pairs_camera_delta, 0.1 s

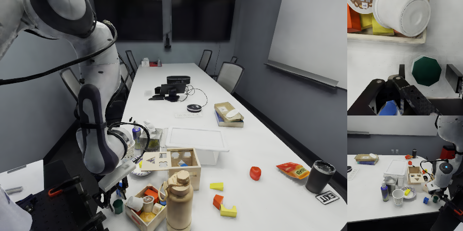R -226 356 680, 21 93 31, -59 37 -72, 60. Camera 666, 0 -89 -46

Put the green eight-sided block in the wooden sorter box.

position x=+0 y=+0 z=+0 rotation rx=+0.0 ry=+0.0 rz=-0.1 grip=-3
